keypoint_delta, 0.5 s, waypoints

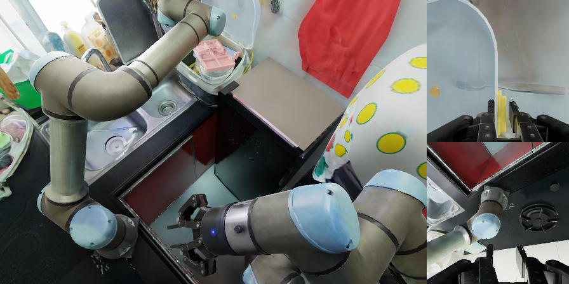R -67 511 69, -67 74 2, 15 17 -97, 32. L 67 485 945, 64 43 64, 30 -90 30, 21. Camera 970, 1 88 48, 100 -1 0

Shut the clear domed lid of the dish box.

R500500500500500497498499505 L471521471500486500516450516
